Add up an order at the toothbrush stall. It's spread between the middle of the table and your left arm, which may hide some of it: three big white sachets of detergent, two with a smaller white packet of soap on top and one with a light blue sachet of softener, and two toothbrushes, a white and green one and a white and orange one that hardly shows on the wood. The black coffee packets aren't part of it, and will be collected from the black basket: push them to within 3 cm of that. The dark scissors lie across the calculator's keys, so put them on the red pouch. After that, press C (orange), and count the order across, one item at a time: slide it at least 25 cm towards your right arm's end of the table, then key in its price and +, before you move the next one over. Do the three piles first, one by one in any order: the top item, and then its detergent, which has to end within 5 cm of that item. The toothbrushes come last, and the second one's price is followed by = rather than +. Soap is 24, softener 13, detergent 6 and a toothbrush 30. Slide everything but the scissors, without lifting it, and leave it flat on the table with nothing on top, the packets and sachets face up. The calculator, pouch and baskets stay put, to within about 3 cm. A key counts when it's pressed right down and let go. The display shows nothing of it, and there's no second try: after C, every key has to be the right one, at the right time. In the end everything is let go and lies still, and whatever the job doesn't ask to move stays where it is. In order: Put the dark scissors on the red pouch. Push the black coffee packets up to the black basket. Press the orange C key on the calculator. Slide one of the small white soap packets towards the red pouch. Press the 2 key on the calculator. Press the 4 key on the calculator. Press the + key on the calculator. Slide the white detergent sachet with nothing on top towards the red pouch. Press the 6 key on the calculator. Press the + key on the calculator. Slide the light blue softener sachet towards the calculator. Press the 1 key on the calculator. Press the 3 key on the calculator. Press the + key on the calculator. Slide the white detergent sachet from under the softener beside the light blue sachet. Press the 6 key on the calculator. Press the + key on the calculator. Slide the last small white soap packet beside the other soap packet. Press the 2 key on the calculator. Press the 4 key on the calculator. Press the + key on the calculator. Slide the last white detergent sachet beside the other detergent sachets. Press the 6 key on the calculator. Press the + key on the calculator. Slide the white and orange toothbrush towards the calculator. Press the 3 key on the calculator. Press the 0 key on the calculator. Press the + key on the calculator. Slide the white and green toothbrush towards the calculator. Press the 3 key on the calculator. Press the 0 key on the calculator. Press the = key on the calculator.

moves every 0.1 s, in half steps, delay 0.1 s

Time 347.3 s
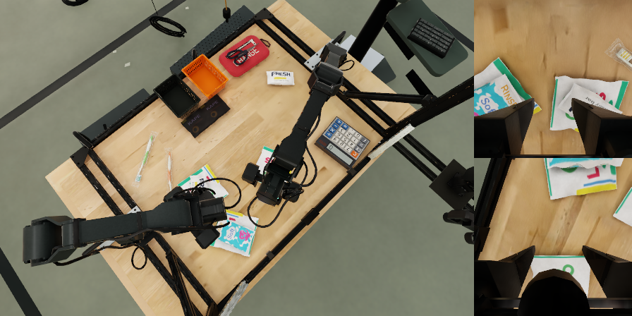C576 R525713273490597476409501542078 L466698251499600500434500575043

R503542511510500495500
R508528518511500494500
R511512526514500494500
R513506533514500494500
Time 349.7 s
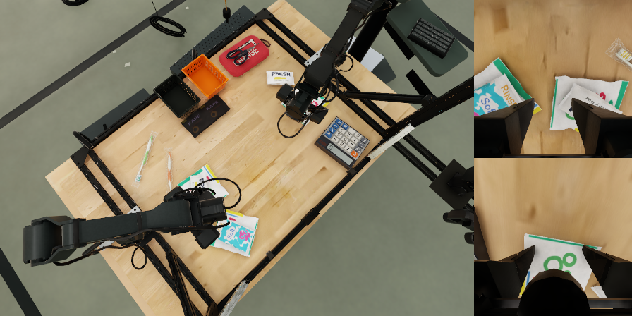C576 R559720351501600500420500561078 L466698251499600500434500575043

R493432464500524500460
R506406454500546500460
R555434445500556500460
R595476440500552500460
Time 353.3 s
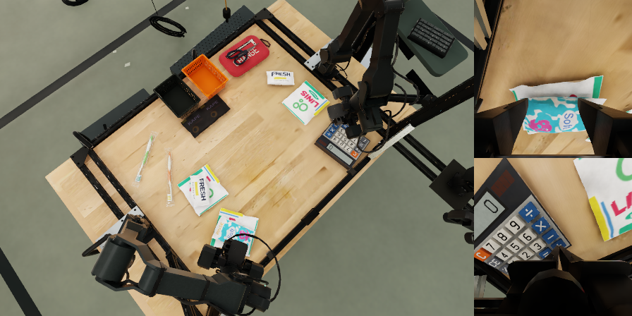C576 R597715339501600501479499598000 L494709222502597525407492535058

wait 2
R516496474 L500516503
R533492449 L500530506
R546494428 L502538510
R549496426 L505534510
R544502434 L509520519
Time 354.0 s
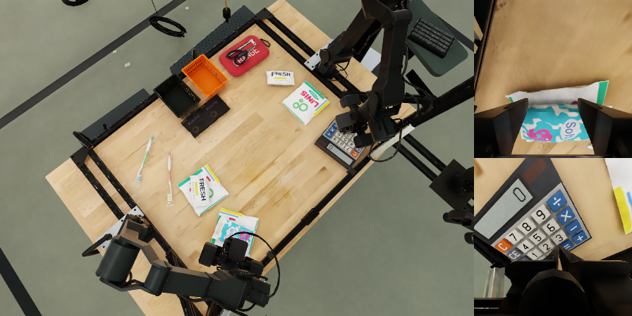C576 R604714328501600501479499598000 L494715223502597525407492535058

R534506447 L514506529503500500500
R517506472 L522500541
R505502491 L526500548506500500500
L531500555506500500500
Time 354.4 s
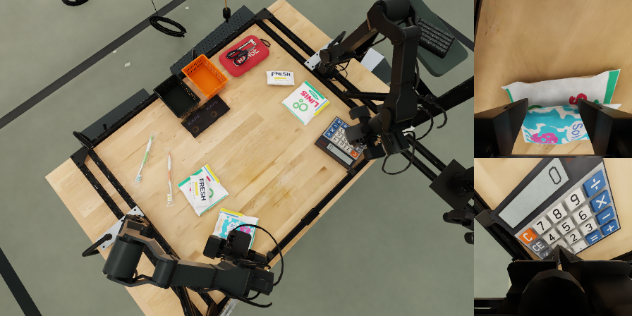C576 R610715320501600501479499598000 L497717229501596527407492535058

L534500561506500500500
L533504562504500496500
L531508564502500491500
L527508565501502487500
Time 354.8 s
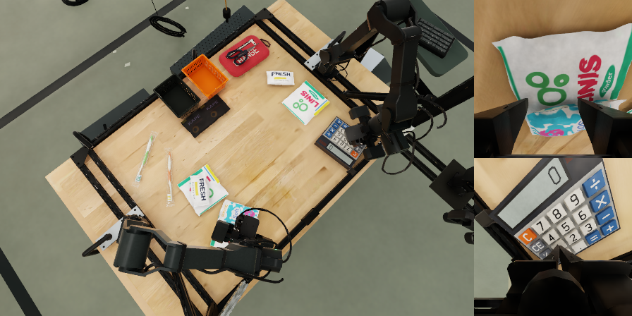C576 R610715320500600501479499598000 L504717243504595530407493535058

L527506565501502484500
L524512565502504489500
L526514564504504493500
L530508574506506497500
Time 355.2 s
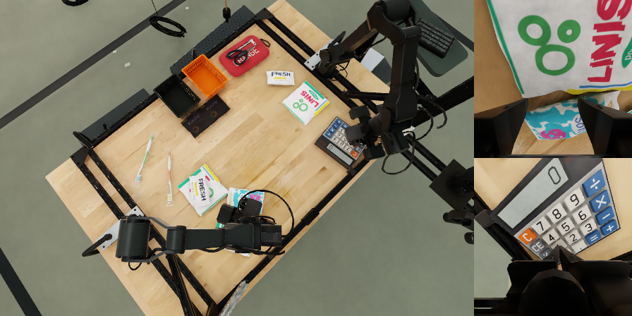C576 R610715320500600501479499598000 L509719254512594531407500537058

L537502587507506498500
L541496594507508498500
L543498593507510498500
L542498590507512495500
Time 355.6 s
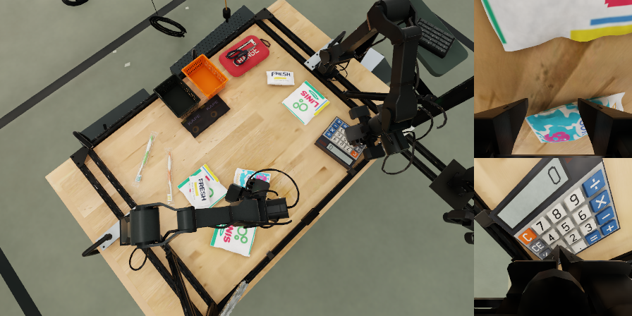C576 R610715320500600501479499598000 L517720274515593535409499542058

L544498589507514495500
L545496590507516495500
L548496590507516495500
L551498587507518495500
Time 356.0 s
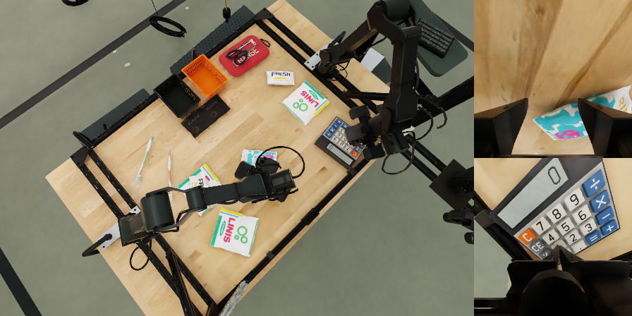C576 R610715320500600501479499598000 L525720289521591536414499550058

L554496587507520495500
L555496585507522495500
L558496582505522494500
L559498578505524494500
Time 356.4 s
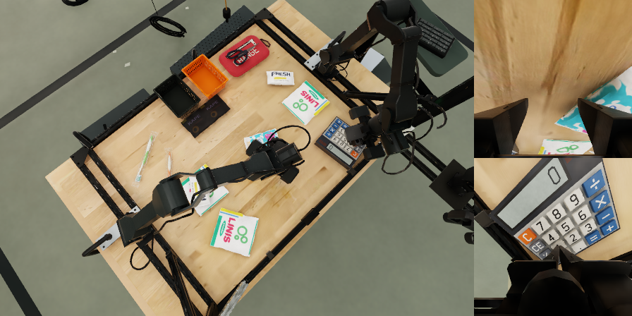C576 R610715320500600501479499598000 L537720308530588537423500563058

L562496578505526494500
L551498560506522497500
L539496541503516497500
L509488511501508499500
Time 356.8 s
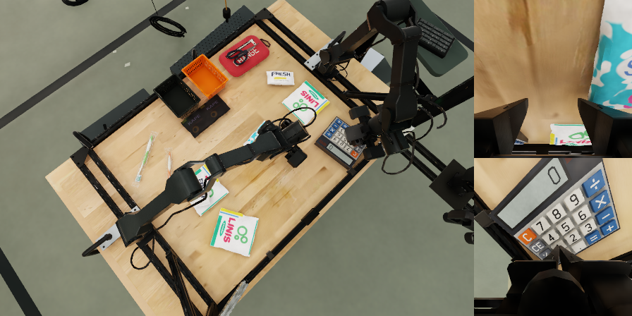C576 R610715320500600501479499598000 L546720320537586535432499573058

L488478492
L474446479
L469414472
L455424451
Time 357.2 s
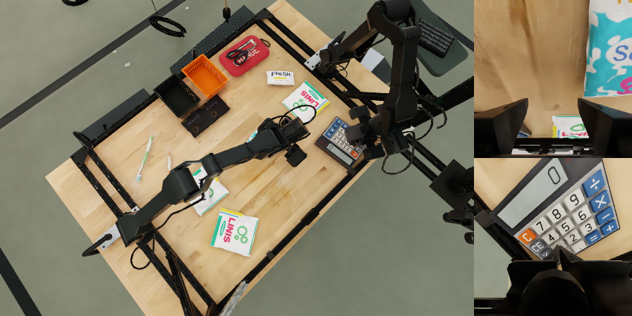C576 R610715320500600501479499598000 L544713318538586534434500575058

L442450433
L452480443
L468492460
L485496484
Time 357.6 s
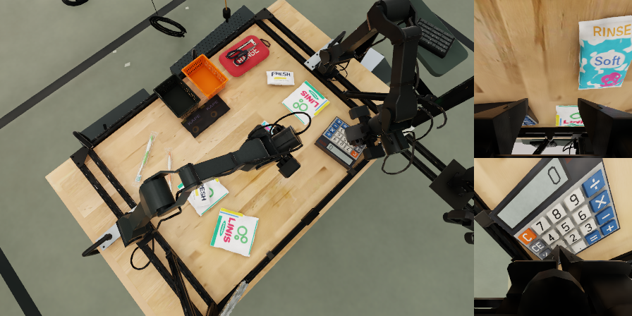C576 R610715320500600501479499598000 L535703308538586534434500575058

L494500495
hold
hold
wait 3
R500492500 L491500486499500501519
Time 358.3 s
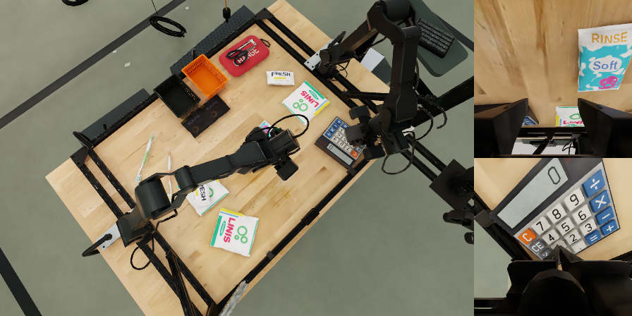C576 R610715320500600501479499598000 L534703306538586534434500575058

R500484500 L480502474497500503519
R496468499500504500500 L462504444495502506512
R489460501500508500500 L445506420491504510500
R448450507500520500500 L434504400489504512500
